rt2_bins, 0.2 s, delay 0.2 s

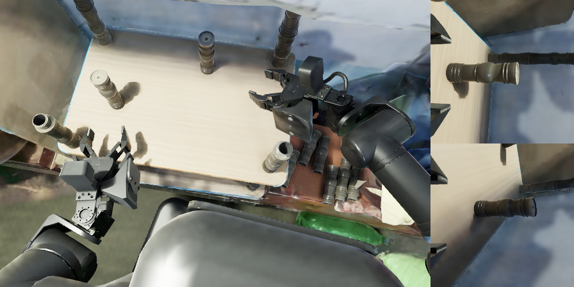R 512 -6 375, 38 85 -37, 91 -42 -1, 68. L 308 334 380, 95 25 -17, 26 -97 -1, 72. Camera 129 30 1038, 29 6 -95, 20 -98 0

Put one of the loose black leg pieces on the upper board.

0 110 87 120 117 141 104 90 128 128 127 128 129 128 80
